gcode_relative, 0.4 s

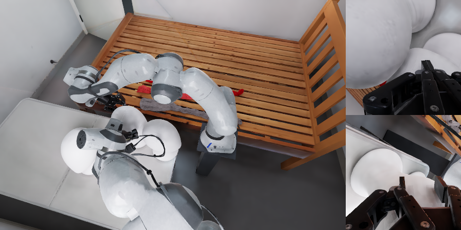R 543 -271 393, -65 -8 -76, -64 -48 60, 45. L 410 -122 394, -30 -49 -82, 69 48 -54, 0. Camera 117 213 1290, 13 -50 -86, -97 -26 0

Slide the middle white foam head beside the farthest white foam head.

T1 G91 G1 X3.1 Y7.3 Z10.5 A0.0 B0.0 C0.0 S45.0
T2 G91 G1 X4.3 Y6.8 Z10.1 A0.0 B0.0 C0.0 S0.1
